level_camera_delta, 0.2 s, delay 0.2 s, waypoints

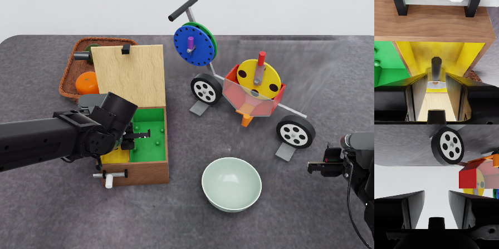R 321 576 413, 0 42 91, -100 0 0, 35. L -162 656 495, -6 77 63, -100 0 -9, 25. Camera 753, 1 78 63, 100 -1 0

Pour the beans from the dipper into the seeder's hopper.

R500500500500499500501 L500508504499502500501
